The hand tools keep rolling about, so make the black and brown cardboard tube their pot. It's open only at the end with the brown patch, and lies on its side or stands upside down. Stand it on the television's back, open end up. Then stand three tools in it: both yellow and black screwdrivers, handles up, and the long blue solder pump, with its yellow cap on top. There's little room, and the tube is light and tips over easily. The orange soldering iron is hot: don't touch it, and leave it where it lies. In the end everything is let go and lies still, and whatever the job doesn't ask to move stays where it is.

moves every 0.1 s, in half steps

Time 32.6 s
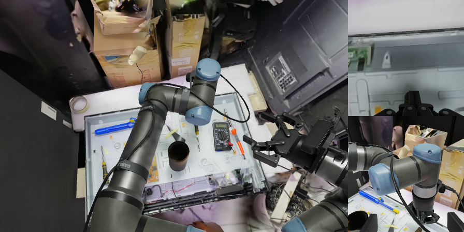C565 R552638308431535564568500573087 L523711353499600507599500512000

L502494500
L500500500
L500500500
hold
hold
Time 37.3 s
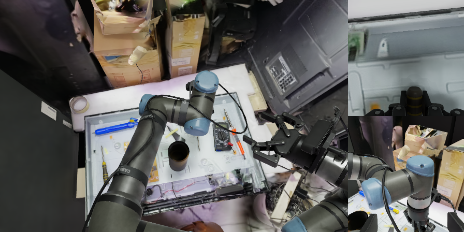C565 R552638308431535564568500573087 L523719347499600507600500509020

L500470500
L500470500
L500470502
L500470502
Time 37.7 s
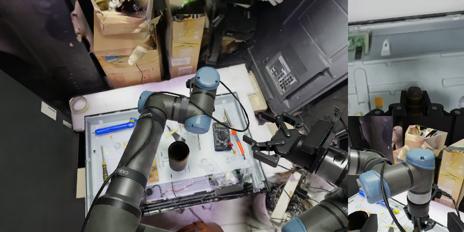C565 R552638308431535564568500573087 L523713347499600507600500509020

L500470502
L500480500
L500490500
hold
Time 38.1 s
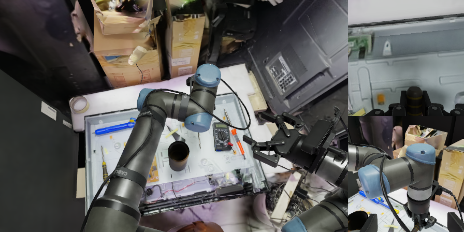C565 R552638308431535564568500573087 L523710347500600507600500509020

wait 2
L500498502
L500494506502502496490
L497488512507502490490
L497482518513502483490
L494472524517502479490
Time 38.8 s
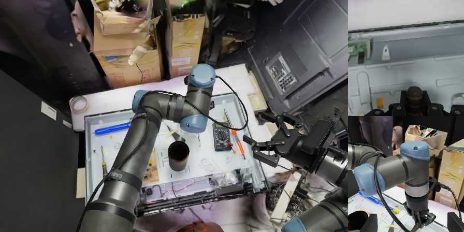C565 R552638308431535564568500573087 L523708349507599512599493507020

L494462528522504475490
L490452529526506472490
L486442527530506470490
L484430525534508468490
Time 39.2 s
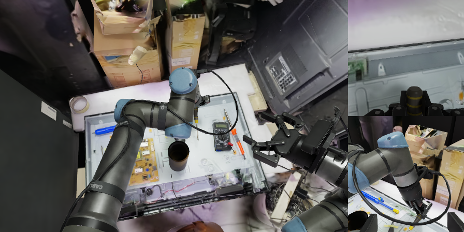C565 R552638308431535564568500573087 L522699354524593528597474501020

L481416519538510468490
L477404511542514469490
L474396500546516471490
L473388488550518473490
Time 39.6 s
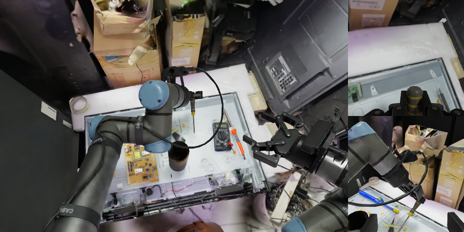C565 R552638308431535564568500573087 L518681356544576548589458483020

L472382472554520476490
L471378454555520480490
L472380438557522484490
L475382424557522488490
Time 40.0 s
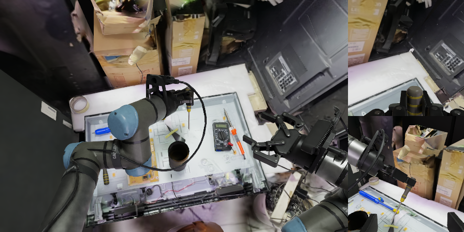C565 R552638308431535564568500573087 L513659347560550563580458457020

L478390410557522492490
L483398399555522494490
L487412389552520497490
L492422385550520501490
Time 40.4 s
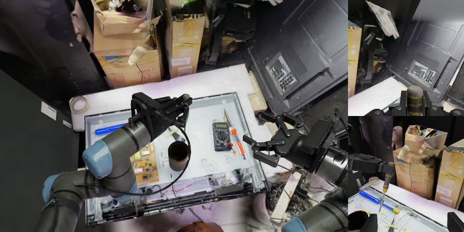C565 R552638308431535564568500573087 L510641329570525567571474435020

L496436385548518503490
L499448392542518505490
L503460398538514507490
L504470410532512506490
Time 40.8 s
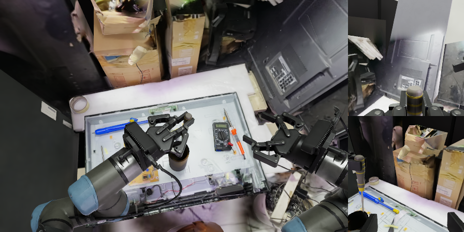C565 R552638308431535564568500573087 L510632309577510564564495423020

L505480426526510506490
L504488446518508505490
L502492468512504503490
L501498486
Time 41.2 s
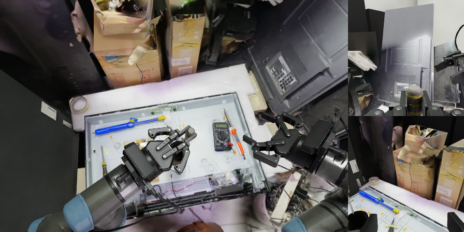C565 R552638308431535564568500573087 L511629300579505561561506421020

L500500498
hold
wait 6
L500512500
L500524500
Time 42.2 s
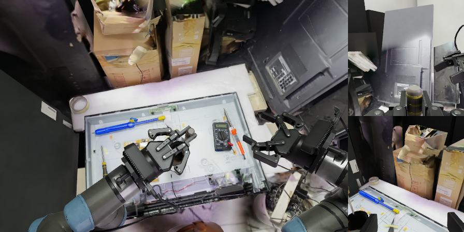C565 R552638308431535564568500573087 L511630300579504561561506421020

L500534500
L500532500
L500532500
L500534498
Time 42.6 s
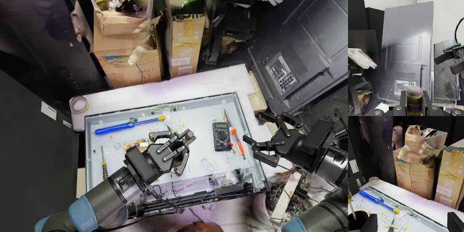C565 R552638308431535564568500573087 L511636300579504561561506421020

L500534498
L500532498
L498532500
L498534500
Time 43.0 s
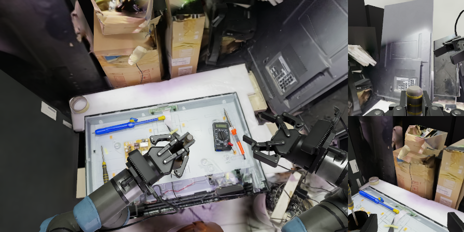C565 R552638308431535564568500573087 L511642300579504561561506421020

L498534500
L500532500
L500532500
L498534500
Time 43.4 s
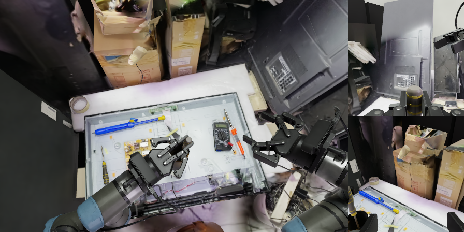C565 R552638308431535564568500573087 L511648300579504561561506421020

L498534498
L498532498
L498532498
L498534500
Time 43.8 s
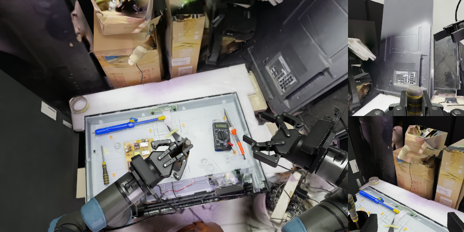C565 R552638308431535564568500573087 L511654300579504561561505421020

L498534500
L498532500
L498520500
L498518500
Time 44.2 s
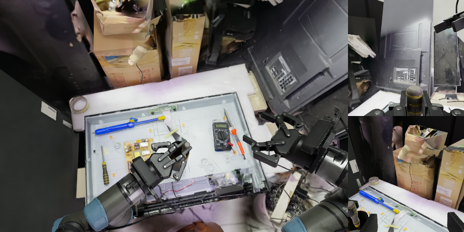C565 R552638308431535564568500573087 L510659300579504561561505421020

L498518500
L498524500
L498522498
L498518498
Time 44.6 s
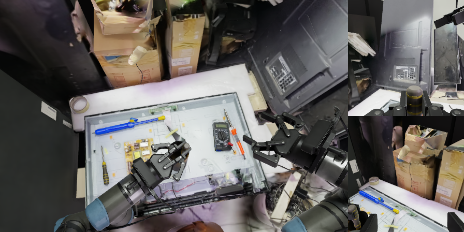C565 R552638308431535564568500573087 L510662300579504561561505421020

L498516498
L498514500
L500514500
L498512500
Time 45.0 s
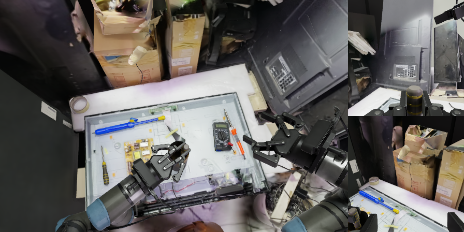C565 R552638308431535564568500573087 L510665300579504561561505421020

L500512500
L498510500
L500510500
L498508500
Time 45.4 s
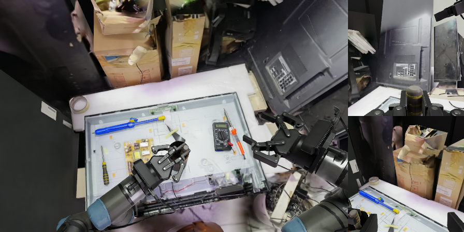C565 R552638308431535564568500573087 L510667300579504561561505421020

L500508498
L500506498
L500506498
L500506500
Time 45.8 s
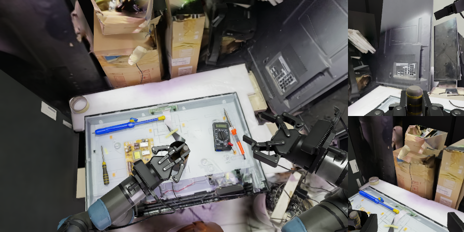C565 R552638308431535564568500573087 L510668300579504561561505421020

L498506500
L498506500
L498506500
L500506500
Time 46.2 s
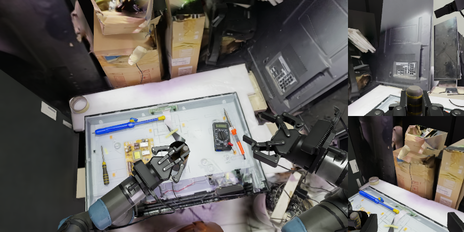C565 R552638308431535564568500573087 L510669300579504561561505421020

L500506500
L500504498
L500506498
L500506498
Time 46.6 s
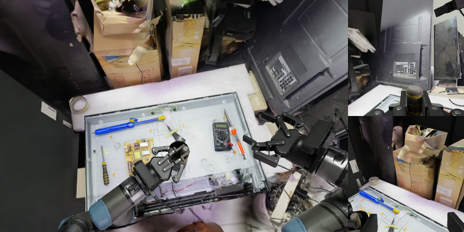C565 R552638308431535564568500573087 L510670300579504561561505421020

L500504500
hold
hold
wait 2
L500500500500500502522
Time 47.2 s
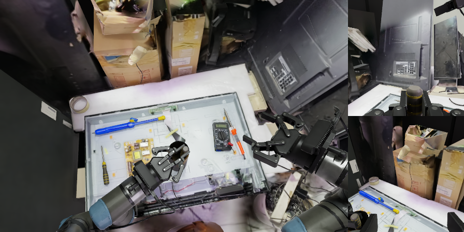C565 R552638308431535564568500573087 L510670300579505561561505421020

L500500500500500502522
L500498498500500500522
L500498498500500500515
L494490496
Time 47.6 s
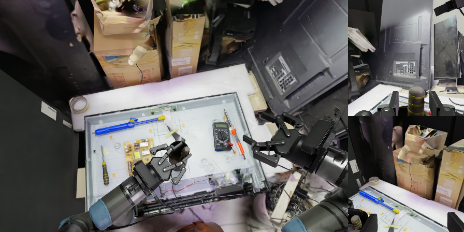C565 R552638308431535564568500573087 L510670300579505561561506421042

L488482493
L485474489
L487474487
L487474487
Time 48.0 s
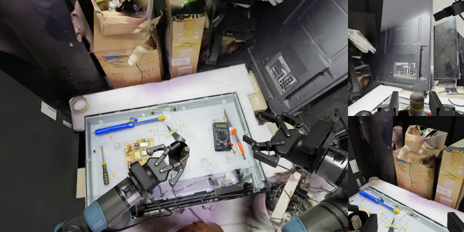C565 R552638308431535564568500573087 L507666298579505561561506421042

L487474489
L485472489
L485474489
L485472487
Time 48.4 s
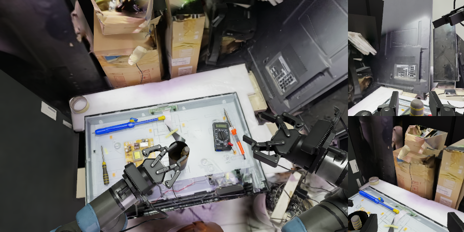C565 R552638308431535564568500573087 L505661296579505561561506421042

L487474489
L487472487
L487474489
L491484491
